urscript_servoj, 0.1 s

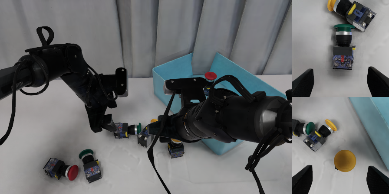R joints 34 103 -62 -31 23 51, 387 -92 128, 57 14 -81, 14 -99 -7, 66. L joints -19 133 -108 -20 56 79, 474 72 83, 17 -35 -92, -99 -4 -16, 65. Camera -4 -12 576, 75 -1 -67, -2 -100 -1
servoj([0.5881, 1.7985, -1.0789, -0.5359, 0.3972, 0.8957]) # right
rq_move(88) # right
servoj([-0.3394, 2.3272, -1.8924, -0.3520, 0.9799, 1.3806]) # left
rq_move(90) # left

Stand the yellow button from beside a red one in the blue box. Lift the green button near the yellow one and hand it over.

servoj([0.5910, 1.8373, -1.0772, -0.5475, 0.4110, 0.8906]) # right
rq_move(87) # right
rq_move(87) # left
